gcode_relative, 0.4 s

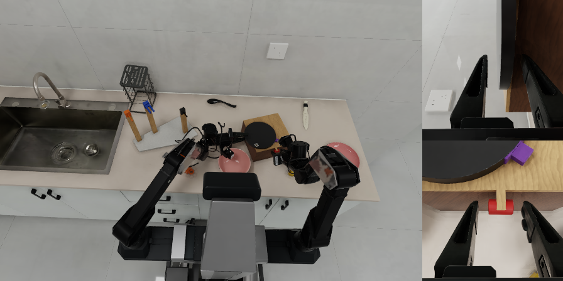R 372 -262 95, 74 22 -63, 28 -96 0, 41. L 447 -112 108, 15 -99 0, 0 0 -100, 30. Camera -172 47 1051, 53 0 -85, 2 -100 2

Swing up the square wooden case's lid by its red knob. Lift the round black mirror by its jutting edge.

T1 G91 G1 X3.1 Y1.3 Z0.5 A0.0 B-0.6 C-0.2 S0.0
T2 G91 G1 X1.1 Y-8.9 Z-0.1 A0.0 B0.0 C0.0 S26.1
